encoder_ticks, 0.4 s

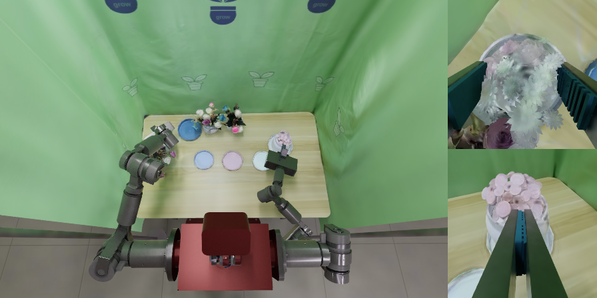R joints 113 -94 45 97 -41 -86 -122, 486 -305 132, 83 -29 -47, -34 -94 -1, 0. L joints -38 108 -103 80 33 40 -87, 552 346 108, 29 27 -92, 66 -75 -1, 58. Camera 38 14 1246, 37 -1 -93, 0 -100 1
3336,978,2561,3151,1578,1070,664,0,1615,3282,878,2958,2419,2505,1053,58

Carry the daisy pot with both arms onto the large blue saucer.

3336,976,2560,3150,1580,1069,664,0,1586,3267,842,3026,2476,2445,1086,18
